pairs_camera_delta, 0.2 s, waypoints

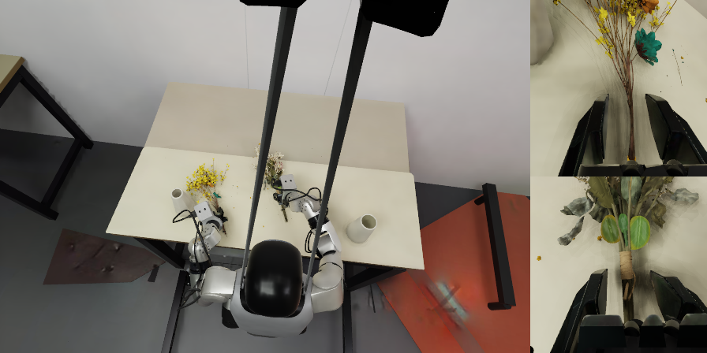R 57 71 1106, -33 -10 94, 94 -15 31, 38. L -182 126 1059, -5 -40 92, 89 -44 -14, 31. Camera 1029, 2 -46 -89

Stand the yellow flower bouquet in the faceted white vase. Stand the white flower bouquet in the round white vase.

R: position x=-6 y=-9 z=+5 rotation rx=+2.1 ry=-0.2 rz=-0.4 grip=-1 | L: position x=-1 y=-5 z=+8 rotation rx=+0.3 ry=-0.3 rz=+0.0 grip=-1
